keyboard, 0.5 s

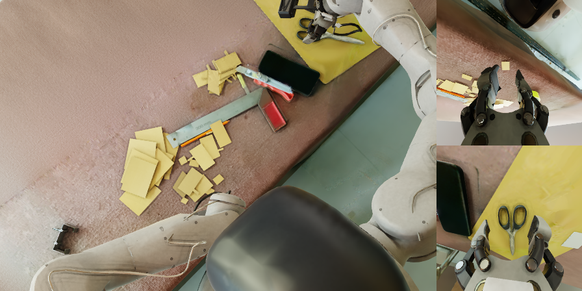R 250 1137 555, -25 97 6, 25 1 97, 85. L 9 1139 20, 0 100 0, -21 0 -98, 32. Camera 1173, 0 98 19, 100 0 0

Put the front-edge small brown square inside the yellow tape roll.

R> d4 r60 s5 L> d1
